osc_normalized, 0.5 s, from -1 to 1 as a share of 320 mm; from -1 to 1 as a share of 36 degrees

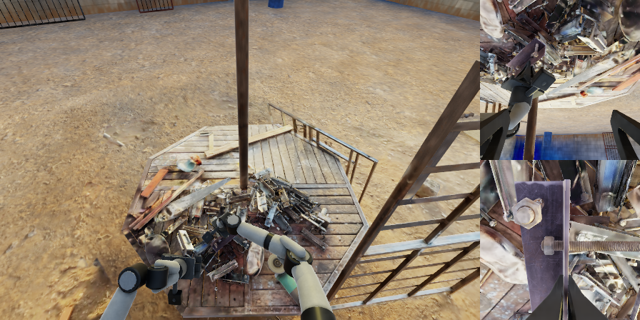R 492 129 213, 5 1 -100, 73 68 4, 3. L 272 240 425, 56 -5 -83, 4 100 -3, 89. Camera -48 49 1278, 71 1 -71, 4 -100 2

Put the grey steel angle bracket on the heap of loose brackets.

[0.039, 0.167, -0.136, -0.007, -0.004, -0.039, 1.00, 0.000, 0.000, 0.000, 0.000, 0.000, 0.000, -0.97]
